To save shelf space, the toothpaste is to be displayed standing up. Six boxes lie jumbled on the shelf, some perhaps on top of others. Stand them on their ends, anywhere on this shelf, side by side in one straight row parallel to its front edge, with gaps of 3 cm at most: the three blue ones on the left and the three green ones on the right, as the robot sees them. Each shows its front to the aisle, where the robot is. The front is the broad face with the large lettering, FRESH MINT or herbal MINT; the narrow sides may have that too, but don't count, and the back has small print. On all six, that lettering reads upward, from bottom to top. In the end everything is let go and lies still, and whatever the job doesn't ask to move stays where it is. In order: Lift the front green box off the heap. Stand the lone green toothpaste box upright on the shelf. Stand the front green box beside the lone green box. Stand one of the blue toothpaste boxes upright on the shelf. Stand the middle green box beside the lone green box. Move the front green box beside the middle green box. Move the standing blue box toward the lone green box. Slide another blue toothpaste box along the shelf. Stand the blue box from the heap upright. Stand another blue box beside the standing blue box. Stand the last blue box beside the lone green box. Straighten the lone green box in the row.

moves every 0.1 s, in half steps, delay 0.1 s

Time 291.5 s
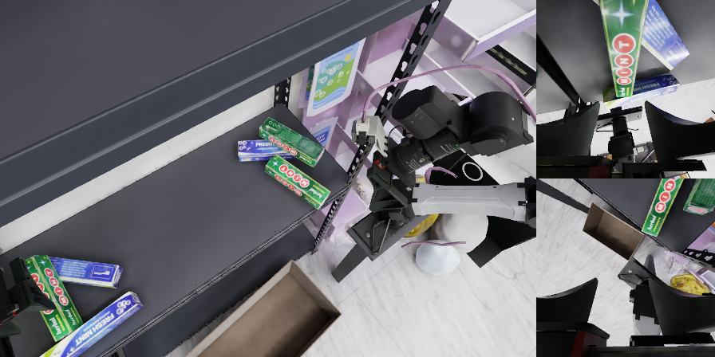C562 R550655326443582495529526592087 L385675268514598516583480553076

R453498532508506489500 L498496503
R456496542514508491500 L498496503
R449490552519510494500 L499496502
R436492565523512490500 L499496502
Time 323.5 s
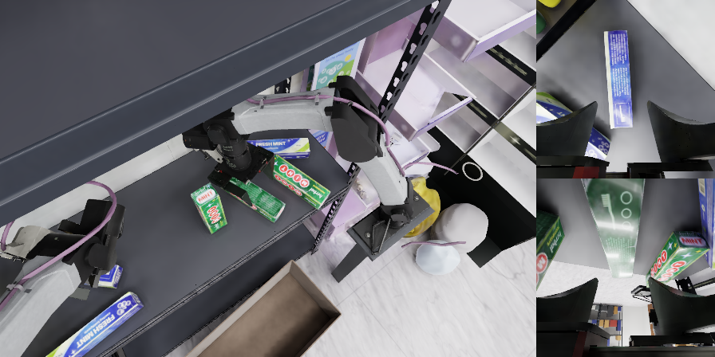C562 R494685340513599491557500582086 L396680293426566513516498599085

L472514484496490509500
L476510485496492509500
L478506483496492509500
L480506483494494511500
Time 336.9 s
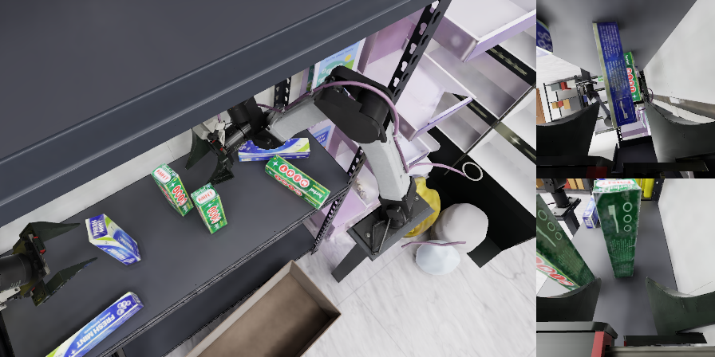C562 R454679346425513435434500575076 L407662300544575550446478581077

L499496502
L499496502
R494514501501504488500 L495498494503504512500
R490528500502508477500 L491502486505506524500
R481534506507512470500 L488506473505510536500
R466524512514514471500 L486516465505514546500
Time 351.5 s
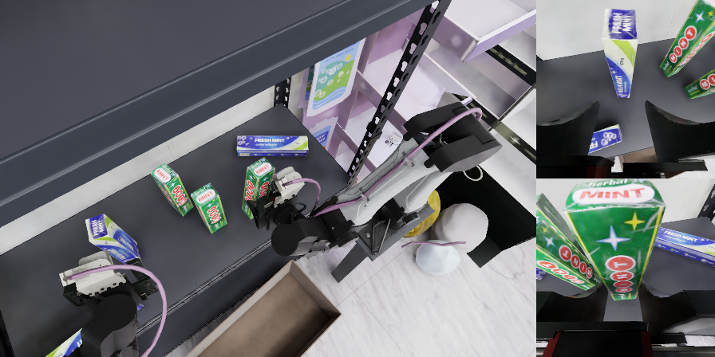C562 R492678334440517578580514558047 L424669290461532586591503540077

R461476506512510501490
R452472501506508505490
R476480509507506500490
R479486512506506499490
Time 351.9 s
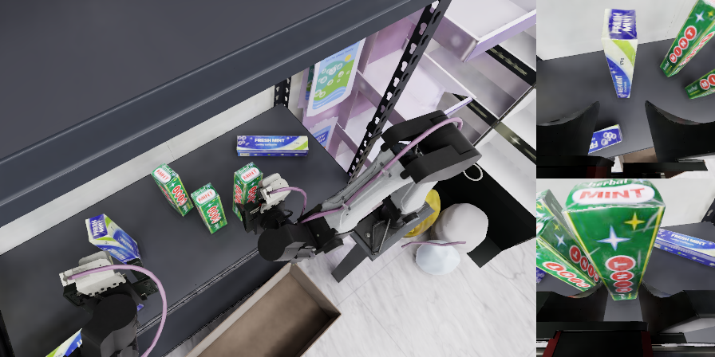C562 R485677333441514579580514558047 L424669290461532586591503540077

R478488509506506499490
R474490508504506501490
R478488506
R484486508
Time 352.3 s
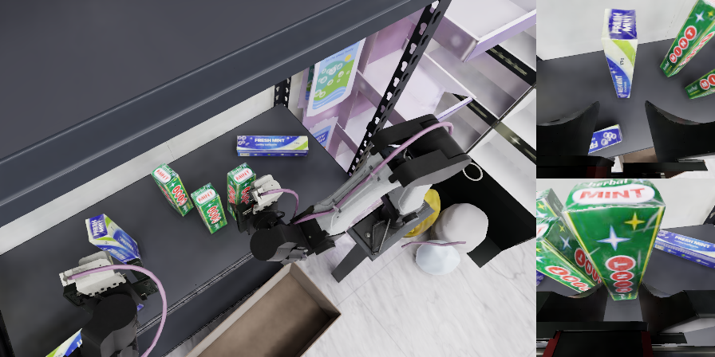C562 R482678333442513580581512557047 L424669290461532586591503540077

R485490506503504500490
R485494506
R484498505503502500490
R485498506504502498490
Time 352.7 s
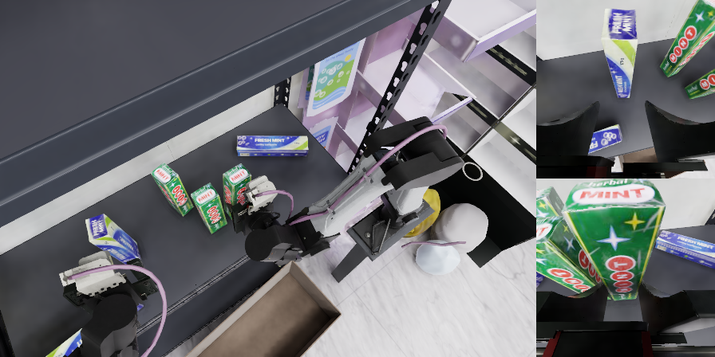C562 R480679333442513580581512557047 L424669290461532586591503540077

R488494506
R491490506
R494486505
R494486505
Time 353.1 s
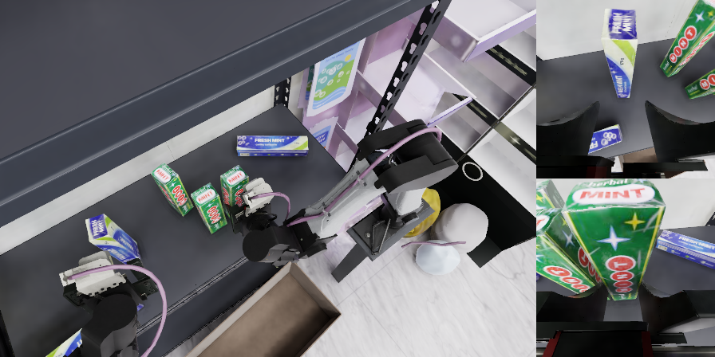C562 R479680333442513580582509557047 L424669290461532586591503540077

R494486505
R494486505
R494486505
R494486505
R495488504
R499492502
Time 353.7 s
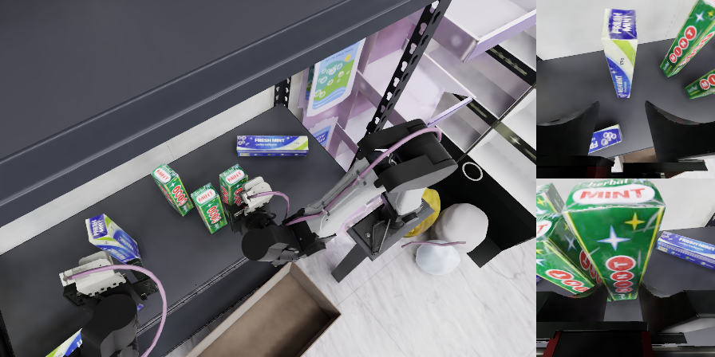C562 R479679333442513581582509557047 L424669290461532586591503540077

R499494502
R499494502
R499494502
R500494500
R500496500
R502496501
R502496501
R502496501
R502496501
R502496501
R502508501501502498490
R503520502502502494490
R503528502503502492490
R505534504504502491490
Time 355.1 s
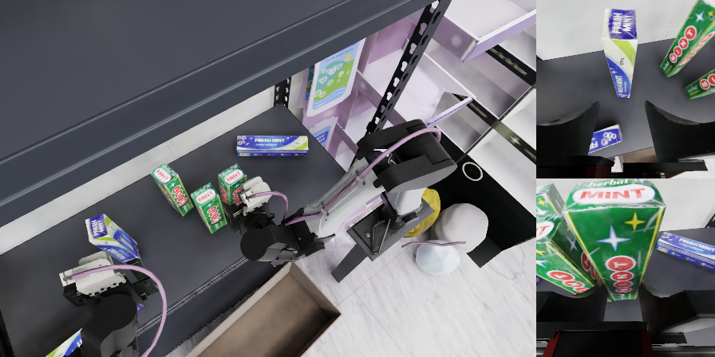C562 R478680333443513581582507557047 L424669290461532586591503540077

R503530502503502492490
R503524502502502494490
R503516502501502496514
R503510502501502498514
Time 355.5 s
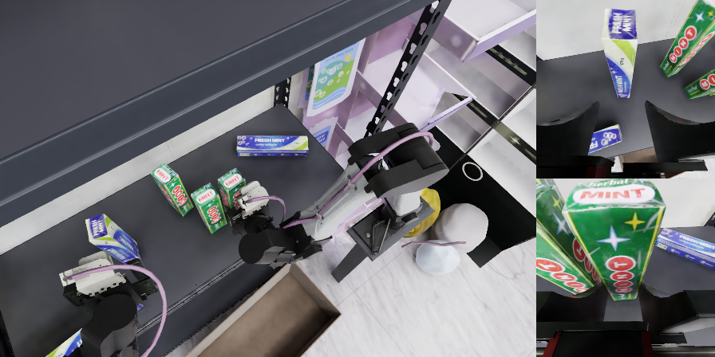C562 R479683333443514581582503557047 L424669290461532586591503540077

R503510502500502500512
R505512504
R506514502
R506514502
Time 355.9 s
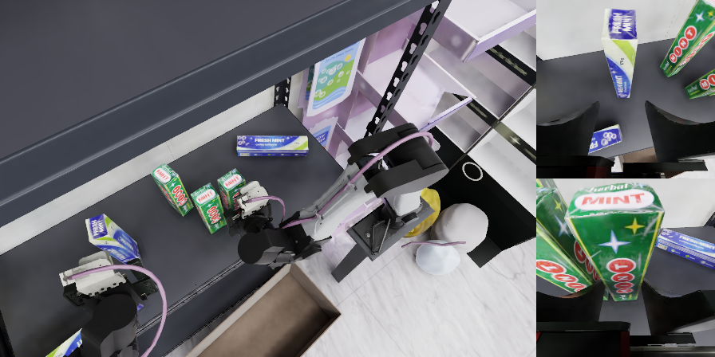C562 R478683333443514581582504557059 L424669290461532586591503540077

R512506491501496498500
R520498480500492500500
R534494461500484500500
R548488446498478499500
R545476436498474499500
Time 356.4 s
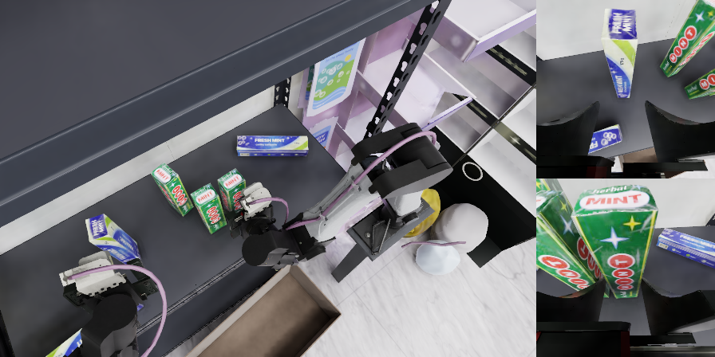C562 R481681329439513578579506561059 L424669290461532586591503540077

R540472437498474496500
R525468444494476491500
R511464448491478488500
R487446448483482492506
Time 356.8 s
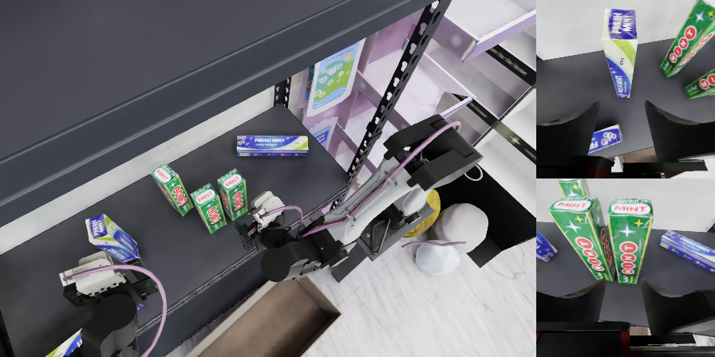C562 R486675322432517572573498569059 L424669290461532586591503540077

R472430444477482498506
R468426446472484497509
R467428450473486492506
R464428455470488490507
